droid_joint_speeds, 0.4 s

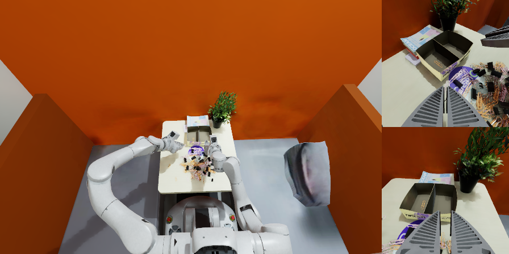R joints -52 0 -16 -115 47 -75 -52, 661 -64 127, 79 6 -61, 8 -100 0, 22. L joints -34 53 125 -97 -90 25 -6, 651 119 104, 46 -45 -76, -72 -70 -2, 5. Camera -81 60 1238, 62 0 -79, -2 -100 -1

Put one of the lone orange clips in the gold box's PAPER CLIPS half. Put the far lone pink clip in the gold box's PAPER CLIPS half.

[-0.27, -0.25, 0.17, -0.41, 0.11, -0.07, 0.13, 0.70, 0.08, -0.13, -0.13, -0.02, -0.41, 0.03, 0.52, 0.99]
